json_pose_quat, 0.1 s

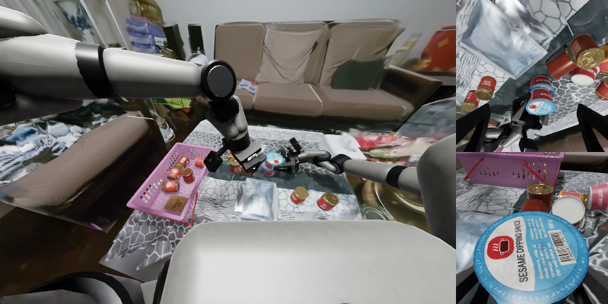R 454 -149 65, -2 96 -27, 100 2 -1, 70. L 344 3 207, 15 -27 -95, 86 50 0, 89. Base. Camera 67 55 516, 71 1 -70, 0 -100 -2
{"right": {"position": [0.454, -0.149, 0.065], "rotation": [0.434, -0.558, -0.567, -0.422], "gripper": 0.070}, "left": {"position": [0.344, 0.003, 0.207], "rotation": [0.134, 0.492, 0.857, -0.078], "gripper": 0.089}, "base": [0.000, 0.000, 0.000]}

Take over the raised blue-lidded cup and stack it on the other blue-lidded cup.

{"right": {"gripper": 0.035}, "left": {"rotation": [0.134, 0.492, 0.857, -0.079], "gripper": 0.090}}
